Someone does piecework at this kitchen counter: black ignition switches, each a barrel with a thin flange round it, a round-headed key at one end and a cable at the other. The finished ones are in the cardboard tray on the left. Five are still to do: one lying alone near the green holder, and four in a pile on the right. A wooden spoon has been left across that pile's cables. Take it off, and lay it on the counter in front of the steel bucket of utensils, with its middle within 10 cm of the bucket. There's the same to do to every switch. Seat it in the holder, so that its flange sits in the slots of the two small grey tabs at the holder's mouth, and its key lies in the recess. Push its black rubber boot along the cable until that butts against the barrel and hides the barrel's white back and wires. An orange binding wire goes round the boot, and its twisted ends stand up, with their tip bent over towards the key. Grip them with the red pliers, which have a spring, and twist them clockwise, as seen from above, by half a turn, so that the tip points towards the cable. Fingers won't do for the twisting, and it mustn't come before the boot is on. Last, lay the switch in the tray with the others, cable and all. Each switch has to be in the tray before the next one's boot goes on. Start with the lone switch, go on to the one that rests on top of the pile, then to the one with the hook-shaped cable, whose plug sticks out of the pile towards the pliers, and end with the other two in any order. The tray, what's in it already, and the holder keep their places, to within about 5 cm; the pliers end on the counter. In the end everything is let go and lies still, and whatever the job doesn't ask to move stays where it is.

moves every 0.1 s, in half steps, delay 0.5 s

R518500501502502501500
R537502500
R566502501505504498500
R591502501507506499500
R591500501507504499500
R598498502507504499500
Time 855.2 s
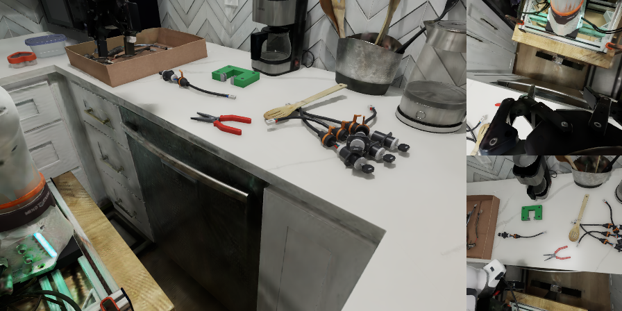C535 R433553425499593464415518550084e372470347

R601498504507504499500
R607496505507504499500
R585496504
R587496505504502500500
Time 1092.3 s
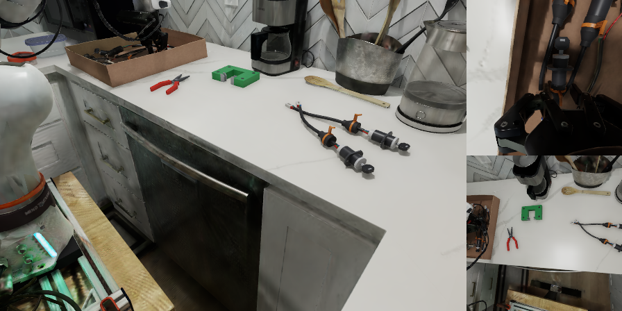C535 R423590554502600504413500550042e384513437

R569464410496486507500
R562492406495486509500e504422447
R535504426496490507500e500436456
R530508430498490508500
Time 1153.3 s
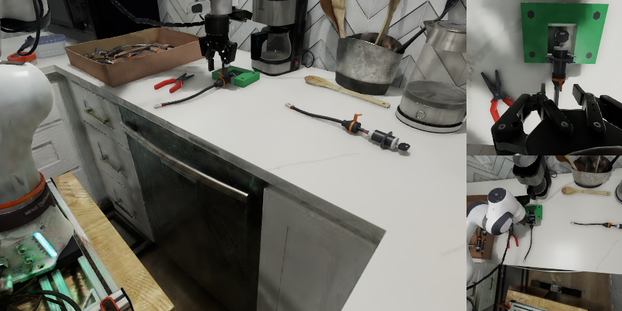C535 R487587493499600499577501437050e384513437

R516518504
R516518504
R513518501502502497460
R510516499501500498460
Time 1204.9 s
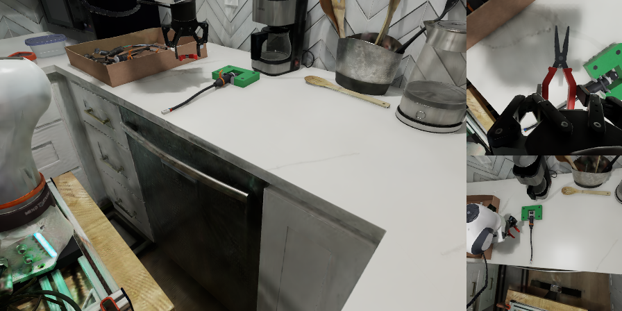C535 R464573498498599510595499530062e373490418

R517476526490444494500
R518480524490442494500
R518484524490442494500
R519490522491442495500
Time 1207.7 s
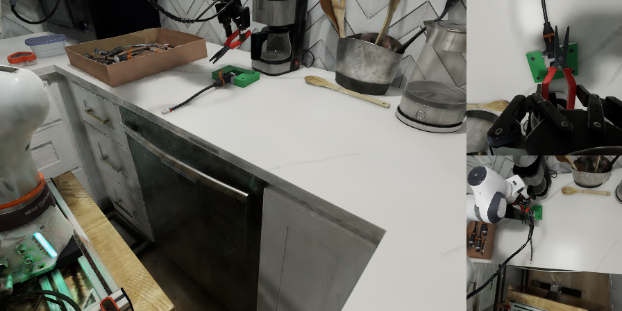C535 R504563510512599510432500573062e407492421

R493538521502486501500
R493534521502490501500
R491530520502494501500
R491530520
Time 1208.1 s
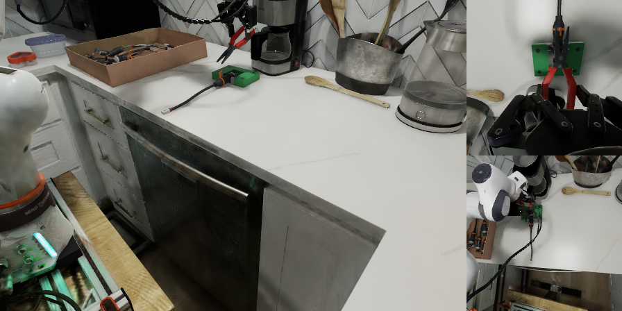C535 R505564511511599512425501566062e409492420

R491528520
R491528520
R493528517
R496522511
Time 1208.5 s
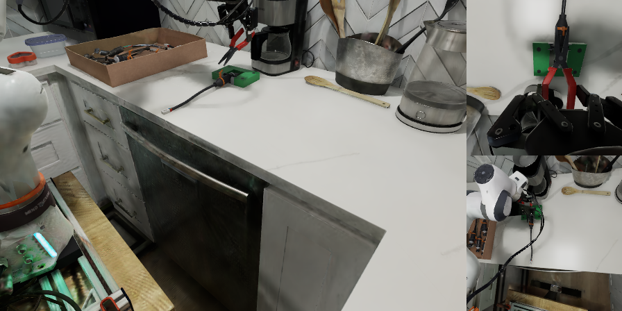C535 R506565511511599512422501562062e410492420

R499514506
hold
R500496500
R498492499
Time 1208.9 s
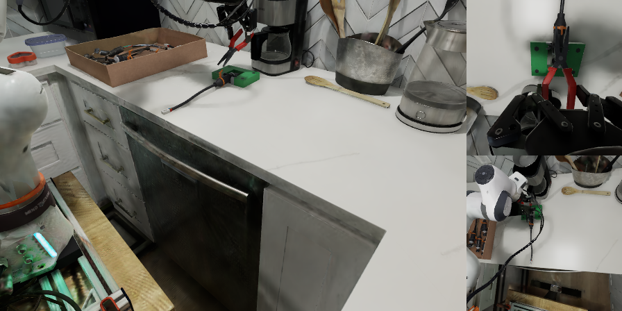C535 R505567513510599513421500561062e410493421

R498492499
R498494499
R499494497
R499496497
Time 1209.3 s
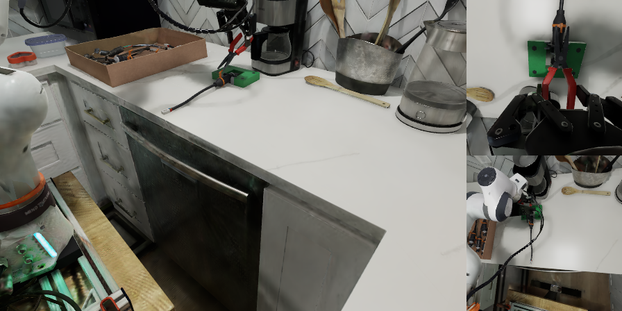C535 R505569514510599513421500561062e410494422

R498496496
R498498496
R497498498
R495498497
R495500497
R497500498
R498500496
R498500496
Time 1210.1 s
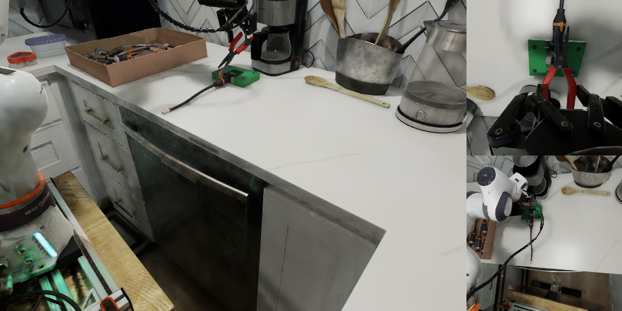C535 R505568514511599513421500561062e410494422

R498500496
R498502496
R498502496
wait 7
R494512499
R490524494502496501500
R485530489
R485530487
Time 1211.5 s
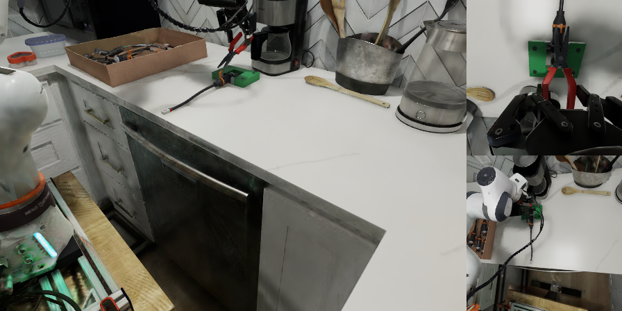C535 R504569513510599513421500561062e409494422

R492518491
R496508495
hold
R506498501
R508498502502498497460
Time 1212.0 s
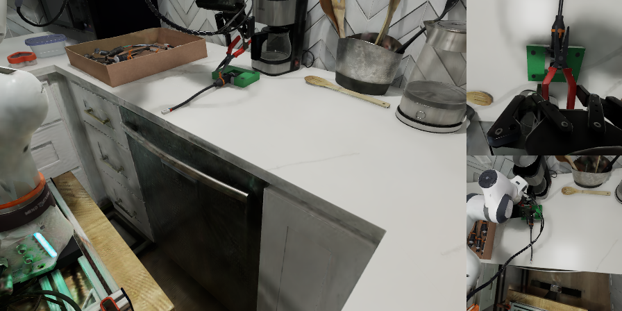C535 R502572512509599512421499561062e408493421

R507498504502498497460
R507500504502498497460
R503500502501498498460
R503500502501500498460
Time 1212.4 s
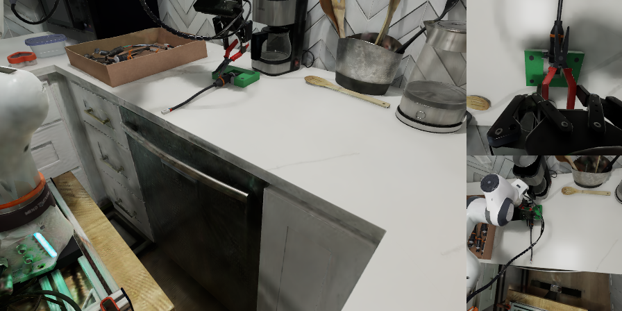C535 R501574511508599513420499561062e407492421

R503500502501500498460
hold
hold
hold
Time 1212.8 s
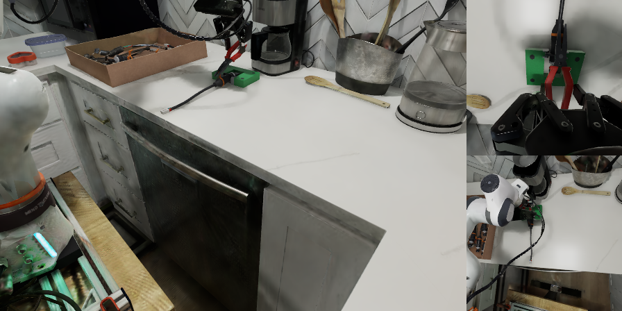C535 R501573511509599513420499560052e407491420

hold
R507504499498508499490
R514506496498516499490
R520506488498530499490
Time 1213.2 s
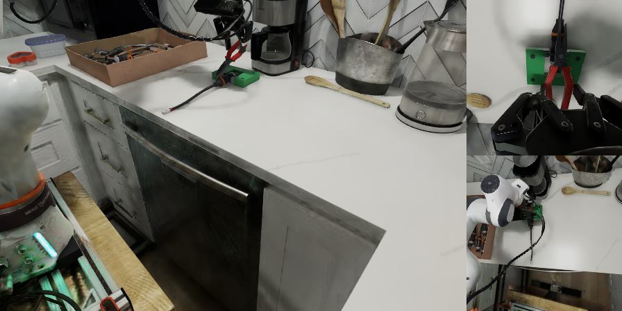C535 R502573511509599514420499560052e407491420

R526506483498542499490
R530506476498552499490
R533506470498556499490
R532506468498560499490
R530506464498562499490
R526506462497562498490
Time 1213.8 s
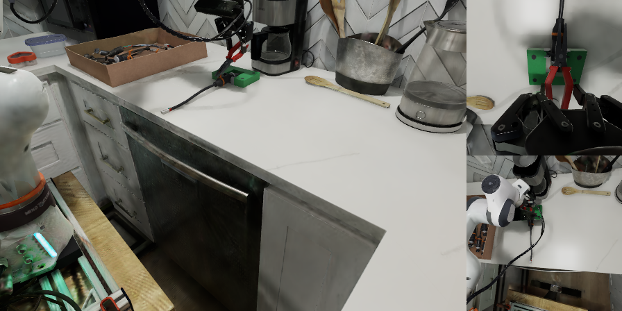C535 R503573509510599513426499567051e407491420

R523506460496562500490
R518506460496562500490e496506507
R517506457496564500490e496506507
R512504454496564500490
